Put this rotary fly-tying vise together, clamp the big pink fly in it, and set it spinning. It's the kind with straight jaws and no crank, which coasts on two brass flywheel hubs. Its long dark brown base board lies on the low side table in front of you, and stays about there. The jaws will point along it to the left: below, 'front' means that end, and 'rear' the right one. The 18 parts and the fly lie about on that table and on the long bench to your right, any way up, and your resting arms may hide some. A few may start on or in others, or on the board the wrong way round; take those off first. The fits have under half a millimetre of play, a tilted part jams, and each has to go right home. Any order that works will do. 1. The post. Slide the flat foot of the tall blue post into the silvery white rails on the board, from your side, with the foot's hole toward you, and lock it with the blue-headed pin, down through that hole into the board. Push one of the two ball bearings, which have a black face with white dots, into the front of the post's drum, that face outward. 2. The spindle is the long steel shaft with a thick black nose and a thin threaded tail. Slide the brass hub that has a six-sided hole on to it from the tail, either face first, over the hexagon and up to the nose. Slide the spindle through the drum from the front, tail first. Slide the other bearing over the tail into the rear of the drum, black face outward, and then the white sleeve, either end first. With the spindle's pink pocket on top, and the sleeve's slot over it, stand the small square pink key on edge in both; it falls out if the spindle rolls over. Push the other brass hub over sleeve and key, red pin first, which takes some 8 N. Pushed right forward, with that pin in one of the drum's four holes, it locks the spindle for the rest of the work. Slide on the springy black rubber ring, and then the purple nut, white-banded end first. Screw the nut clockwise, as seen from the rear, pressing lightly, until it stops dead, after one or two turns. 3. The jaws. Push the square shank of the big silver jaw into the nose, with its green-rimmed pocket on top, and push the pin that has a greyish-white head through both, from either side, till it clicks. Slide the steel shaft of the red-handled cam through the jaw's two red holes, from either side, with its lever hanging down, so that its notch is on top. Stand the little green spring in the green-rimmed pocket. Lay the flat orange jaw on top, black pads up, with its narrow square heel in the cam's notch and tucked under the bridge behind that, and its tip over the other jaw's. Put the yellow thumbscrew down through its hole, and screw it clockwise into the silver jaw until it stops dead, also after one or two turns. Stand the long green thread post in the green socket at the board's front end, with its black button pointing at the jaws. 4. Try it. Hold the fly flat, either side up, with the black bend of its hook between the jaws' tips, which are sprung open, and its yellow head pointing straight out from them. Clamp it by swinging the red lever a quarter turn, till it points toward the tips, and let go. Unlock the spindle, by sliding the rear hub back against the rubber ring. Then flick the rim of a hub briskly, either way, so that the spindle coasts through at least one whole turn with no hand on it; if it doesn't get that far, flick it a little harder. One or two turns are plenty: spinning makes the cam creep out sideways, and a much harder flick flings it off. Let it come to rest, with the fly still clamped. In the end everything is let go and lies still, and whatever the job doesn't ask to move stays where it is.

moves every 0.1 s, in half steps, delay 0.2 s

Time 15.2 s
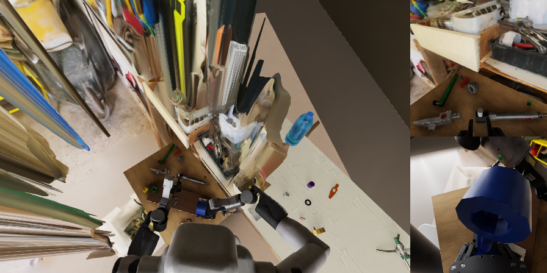C562 R494802305415550482480500598025e603745261 L465798349519550584597505475024e421757219

R498500504
R498500508
R498500508
R496498506502500502476
R496496504502500502476
R498496504500500500482
R498496504500500500482
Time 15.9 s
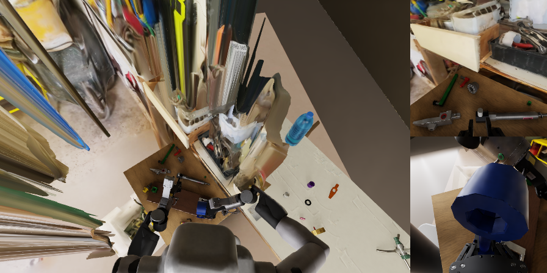C562 R494802306415550482479500598019e603745262 L465798349519550584597505475024e421757219

R498496504502500500482
R498496504
R496496504
R498496506
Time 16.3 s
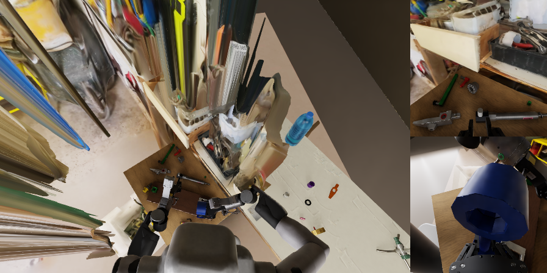C562 R494802306415550482479500598019e603745262 L465798349519550584597505475024e421757219

R498496506
R498496504
R498496504
R498496506
R498496506
R498496504
R498496504
R498496506
R498496506
R498496504
R496498494
R495500482
R495500476
R492500470
R490494468
